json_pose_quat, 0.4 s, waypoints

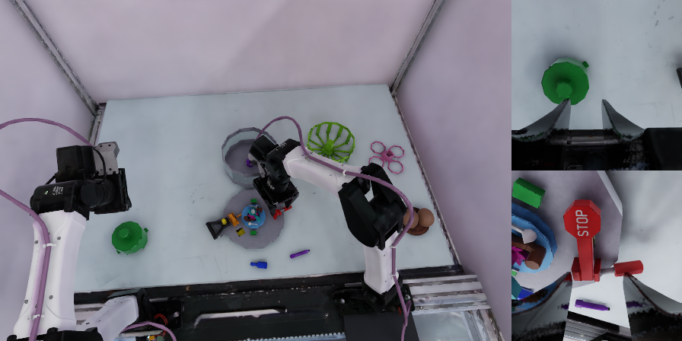R 272 -77 49, 0 10 -99, 44 -89 -9, 46. L 249 329 204, 50 0 -86, 1 -100 1, 27. Camera -91 5 923, 49 -2 -87, -7 -100 -1
{"right": {"position": [0.272, -0.077, 0.049], "rotation": [0.051, -0.972, -0.227, -0.014], "gripper": 0.046}, "left": {"position": [0.249, 0.329, 0.204], "rotation": [0.001, 0.966, 0.007, 0.260], "gripper": 0.027}}

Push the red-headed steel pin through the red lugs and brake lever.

{"right": {"position": [0.275, -0.082, 0.048], "rotation": [0.036, -0.973, -0.229, -0.019], "gripper": 0.068}, "left": {"rotation": [0.001, 0.965, 0.006, 0.260], "gripper": 0.028}}
